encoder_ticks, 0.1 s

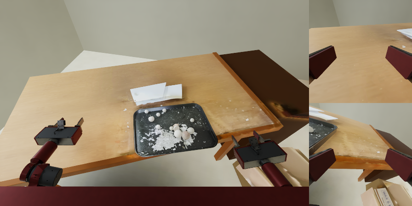R joints 72 -68 -83 -117 15 30 -8, 426 -422 83, 93 0 -36, 10 -96 27, 92. L joints -64 -91 106 -131 26 39 -19, 506 419 97, 94 -1 -35, 0 -100 1, 92. Torso joints 561. Base. Head 0 50. Camera 96 -1 718, 65 0 -76, 0 -100 0
2868,1273,1098,720,2220,2394,1952,92,1315,1016,3255,556,2340,2487,1835,92,561,0,0,2048,2048,2614

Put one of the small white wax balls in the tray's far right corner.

2868,1273,1098,720,2220,2394,1952,91,1315,1016,3255,556,2340,2487,1835,92,561,9,-1,2052,2048,2614
